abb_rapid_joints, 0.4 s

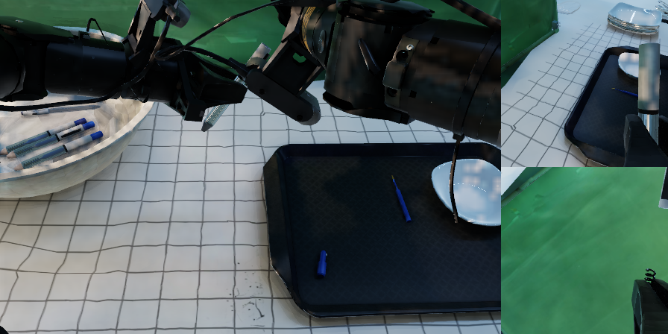R joints 49 101 -89 -74 44 -60, 443 -18 306, 95 8 -31, 11 82 56, 5. L joints -8 102 -73 -80 56 101, 412 59 219, 33 -87 -37, -92 -38 9, 13. Camera 9 48 518, 67 -3 -74, -1 -100 3
T_ROB_R: MoveAbsJ [48.7,101.0,-89.0,-73.6,43.6,-60.2], vmax, fine, tool0;
T_ROB_R: g_MoveTo 5.0;
T_ROB_L: MoveAbsJ [-8.1,102.3,-73.3,-80.5,56.3,101.3], vmax, fine, tool0;
T_ROB_L: g_MoveTo 13.2;

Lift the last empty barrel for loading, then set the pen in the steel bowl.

T_ROB_R: MoveAbsJ [50.9,101.6,-87.3,-77.6,44.3,-54.4], vmax, fine, tool0;
T_ROB_R: g_MoveTo 0.0;
T_ROB_L: g_MoveTo 0.0;
